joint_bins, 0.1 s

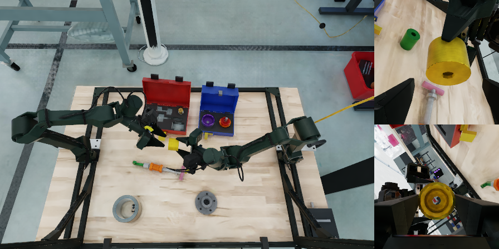R joints 13 106 57 29 40 -46, 4 39 172, 47 85 -24, -56 8 -82, 51. L joints 20 70 42 -7 37 -18, 18 103 187, -35 -81 -47, -81 1 58, 66. Camera -304 10 1007, 43 -1 -90, 0 -100 1

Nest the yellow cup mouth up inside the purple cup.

121 122 135 88 127 117 33 122 110 108 154 109 104 214
